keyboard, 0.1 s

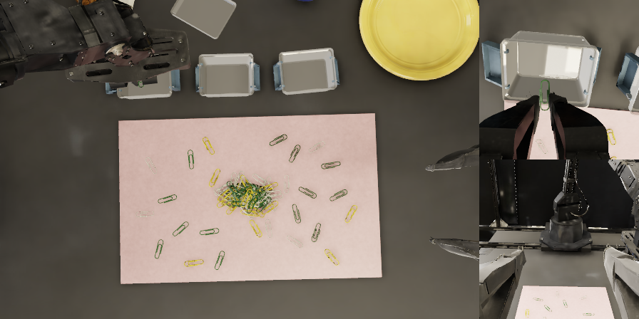R 179 539 -4, -100 -8 -2, -2 -2 100, 62. L -150 789 168, -3 100 -2, 99 3 12, 7. Camera 862, -2 100 7, 100 2 0

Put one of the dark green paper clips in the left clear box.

L> r1 x4
